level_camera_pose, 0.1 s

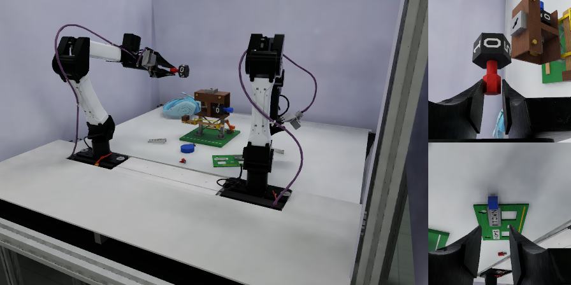R 161 441 1165, 0 100 1, 5 1 -100, 36. L -167 224 1416, 99 14 -5, -15 88 -45, 22. Camera 513, 0 36 93, 100 0 0
R540610541500600501505501400036 L458556604599514495485588455022

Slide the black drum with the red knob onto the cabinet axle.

L459555606599503486495599488006
